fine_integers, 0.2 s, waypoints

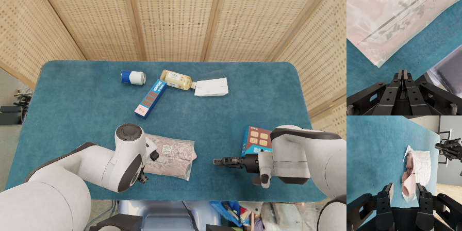R 356 -158 68, -2 88 -48, 0 48 88, 40. L 263 178 73, -31 6 -95, -60 -79 14, 2. Camera 232 23 871, 36 4 -93, 11 -99 0
35580,-15758,6762,192,-26837,-15985,3955,26302,17784,7287,28891,-10068,-4848,155

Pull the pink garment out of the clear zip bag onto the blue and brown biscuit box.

35758,-15482,6584,253,-26734,-16335,3968,26222,18839,8631,28844,-10475,-4922,0
